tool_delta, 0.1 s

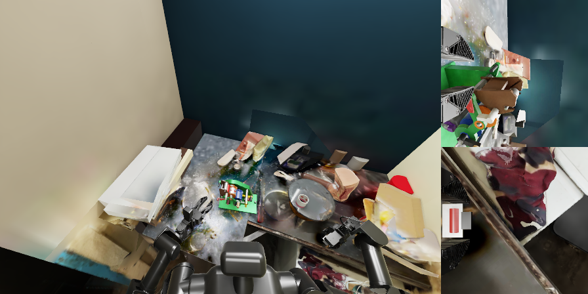R 641 1144 334, -4 100 -2, -50 0 86, 50. L -80 1008 528, 54 14 83, 84 -6 -54, 34. Camera 1192, 0 71 70, 100 0 0

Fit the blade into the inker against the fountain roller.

R501498508501500500502 L500500500500500500501
